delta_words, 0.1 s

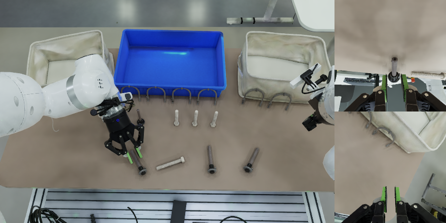R 416 663 360, 24 89 39, 79 -41 45, 16. L -124 818 297, 34 73 -60, 87 0 50, 27. Camera 853, -2 87 49, 100 2 0

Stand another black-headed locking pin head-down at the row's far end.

R right 0 tipaway 0 open 1 L right 2 down 8 near 2 tipaway 0 close 1
